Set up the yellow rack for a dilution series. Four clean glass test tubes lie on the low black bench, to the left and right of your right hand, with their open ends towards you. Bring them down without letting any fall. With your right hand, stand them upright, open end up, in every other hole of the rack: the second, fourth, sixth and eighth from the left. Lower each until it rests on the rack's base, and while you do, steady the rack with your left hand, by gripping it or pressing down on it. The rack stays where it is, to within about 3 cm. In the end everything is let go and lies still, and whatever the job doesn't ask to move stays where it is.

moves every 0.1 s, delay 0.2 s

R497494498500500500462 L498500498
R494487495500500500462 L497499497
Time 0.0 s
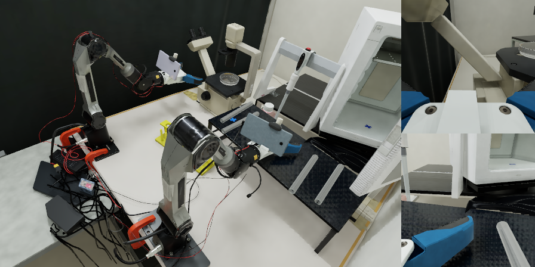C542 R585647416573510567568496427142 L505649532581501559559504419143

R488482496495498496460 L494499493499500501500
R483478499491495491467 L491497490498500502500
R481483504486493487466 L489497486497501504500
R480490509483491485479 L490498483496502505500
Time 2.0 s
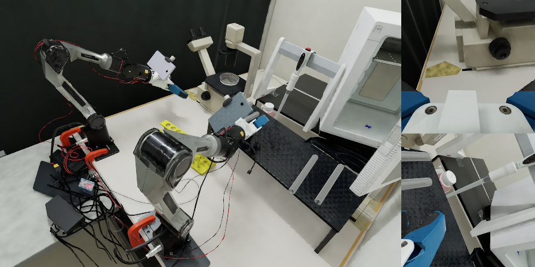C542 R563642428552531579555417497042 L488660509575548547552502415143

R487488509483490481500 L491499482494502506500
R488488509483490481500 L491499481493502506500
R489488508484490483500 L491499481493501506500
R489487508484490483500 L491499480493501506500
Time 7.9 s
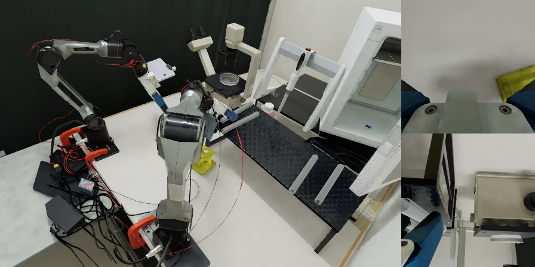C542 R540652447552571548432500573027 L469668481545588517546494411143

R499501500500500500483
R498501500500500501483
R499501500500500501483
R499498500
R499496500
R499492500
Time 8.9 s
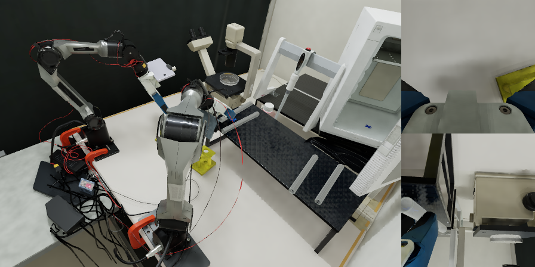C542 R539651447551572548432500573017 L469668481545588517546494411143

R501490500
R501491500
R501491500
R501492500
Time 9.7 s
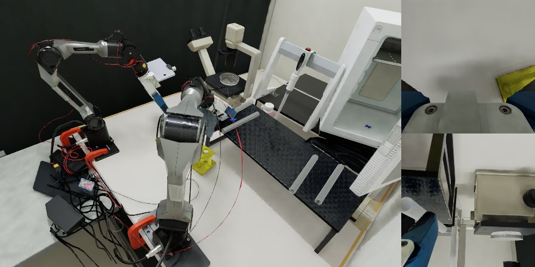C542 R540649447551572548432500573017 L469668481545588517546494411143

hold
R496496500501502502490
R491492501503505505490
R482488503505509511490
R473487506508512516490
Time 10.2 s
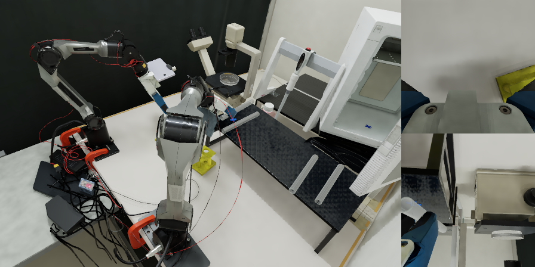C542 R540648447551572547433499574017 L469668481545588517546494411143

R469488507508513519490
R468491507508514520490
R468494507506514520490
R468495507506514519490
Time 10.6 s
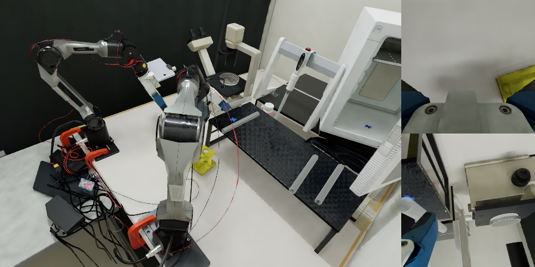C542 R532642449546575548445482581017 L469668481545588517546494411143

R468496507506514519490
R469496507506514519490
R470496507506514520490
R470496507506514520490
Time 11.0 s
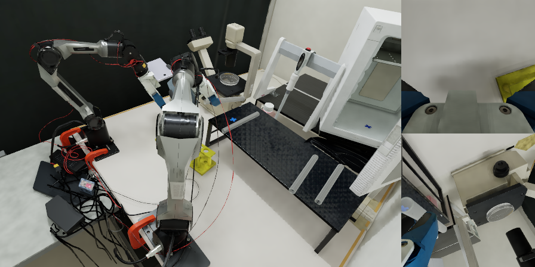C542 R523637451538579549463464586017 L469668481545588517546494411143

R471497506505514520490
R471497506505514519490
R472499505504514519490 L502502500
R473500504504514519490 L503505499500501500500
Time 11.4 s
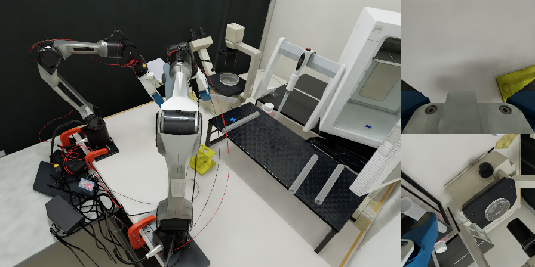C542 R514633453529581550487451586017 L469668481545588517546494411143

R474501503504514520490 L505509499
R475502502504514520490 L507511499500502500500
R477503501504515520490 L506513498
R478504500503515520490 L504514498500503500500
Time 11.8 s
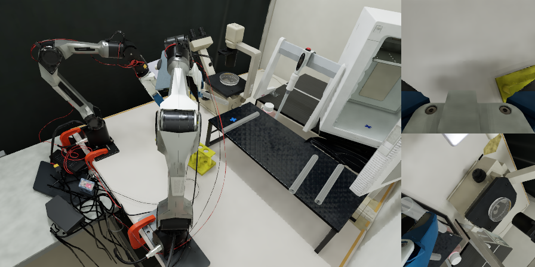C542 R506630454520583552512445583017 L470669481545588517545494411143

R479504499503515520490 L502514497
R480503498503515519490 L500514497
R481502497503515520490 L497513498
R482502496504515520490 L496512498
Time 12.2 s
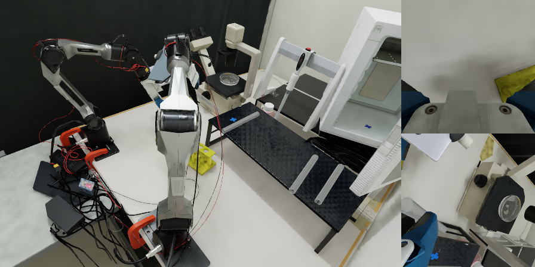C542 R500630454512584553537446576017 L471673480545588516544494410143

R483502495504515520490 L496510497
R483503496504515520490 L496509497
R484503498503516520490 L494509496
R485503498503516520490 L493511495
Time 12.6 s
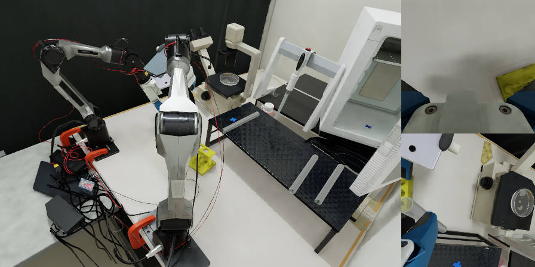C542 R495630452504583556559453566017 L471676479545588515543494410143

R486503498503516520490 L491512494
R486502498504516520490 L490514494
R486501499504517521490 L490514494
R486501500504517521490 L490514494500501503500
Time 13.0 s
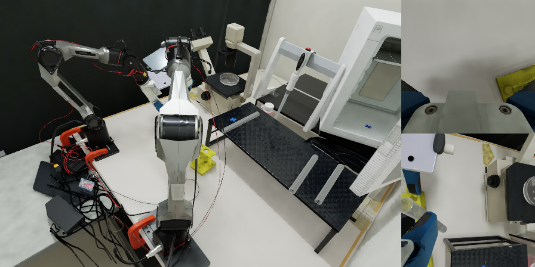C542 R490630450498581558578465552017 L471676479548586516544493410143

R486502500504516521490 L490513494500501504500
R487503500503515520490 L489513495500502504500
R491502501502511515490 L489513496500502504500
R493504502502509512490 L489513496500502504500
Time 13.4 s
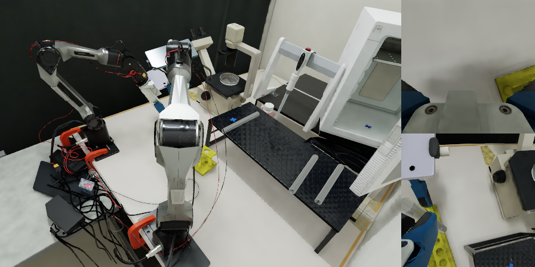C542 R486630449492578563591481536017 L471676478549586517545492411143

R494507501502508511490 L489513497500502505500
R494509501502509511490 L489513497500502505500
R494509502502508511490 L489512497500502505500
R495506503501506508490 L489512497500502505500
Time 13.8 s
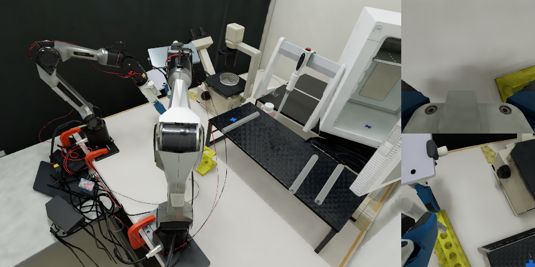C542 R483631449489575565596491526017 L471676478549585517545492411143

R497503503501503505490 L490512497500502505500
R498501503501502503490 L490512497500502505500
R499502502501502502490 L490512497500502505500
R499502502 L490511497500502504500
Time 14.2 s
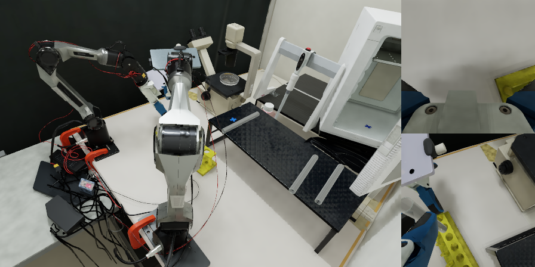C542 R482632449488574566598497521017 L471676478549585517545492411143

R499502502 L490511497500502504500
R499502502 L490512497500502505500
R499501501 L490512497500502505500
L490512497499502505500
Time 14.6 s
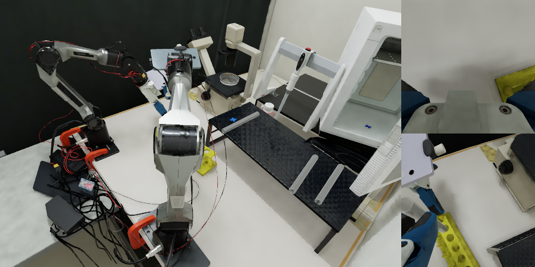C542 R482632449488573567598498520017 L471676478549585517545492411143

L490511497500502504500
L490510497500502504500
L489511497500502505500
L489512497500502505500
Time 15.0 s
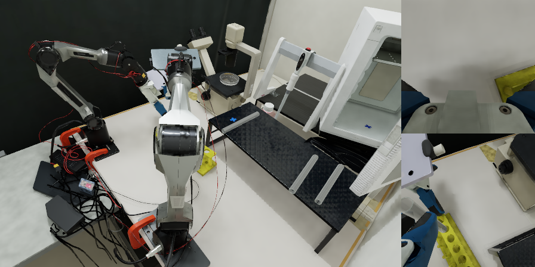C542 R482632449488573567598499519017 L471676478549585517545492411143

R500502501 L490511497499502505500
R500504502 L490511497499502505500
R500507502 L490511497500502505500
R500509502 L489510497500502504500
R500510501 L490510497500502504500
R500510501 L490511497500502505500
R500509501 L489512497500502505500
